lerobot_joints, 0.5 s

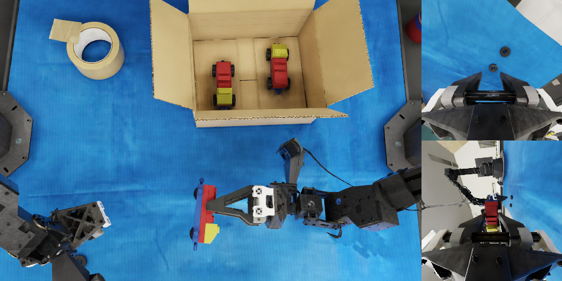R joints 29 17 43 35 -61 77, -134 -7 146, 3 100 -6, -7 -6 -100, 31. L joints -40 -1 40 1 49 20, -184 245 52, -1 -3 -100, -49 87 -2, 43. Camera -162 14 789, 21 -2 -98, 2 -100 2
{"right_j1.pos": 28.5, "right_j2.pos": 16.9, "right_j3.pos": 43.3, "right_j4.pos": 34.8, "right_j5.pos": -61.1, "right_j6.pos": 77.2, "right_grip.pos": 55, "left_j1.pos": -39.6, "left_j2.pos": -1.0, "left_j3.pos": 40.4, "left_j4.pos": 0.9, "left_j5.pos": 48.9, "left_j6.pos": 20.4, "left_grip.pos": 76}

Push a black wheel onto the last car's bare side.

{"right_j1.pos": 29.6, "right_j2.pos": 20.3, "right_j3.pos": 42.9, "right_j4.pos": 36.4, "right_j5.pos": -66.8, "right_j6.pos": 74.2, "right_grip.pos": 31, "left_j1.pos": -39.7, "left_j2.pos": 4.2, "left_j3.pos": 43.2, "left_j4.pos": 0.1, "left_j5.pos": 42.2, "left_j6.pos": 21.0, "left_grip.pos": 79}
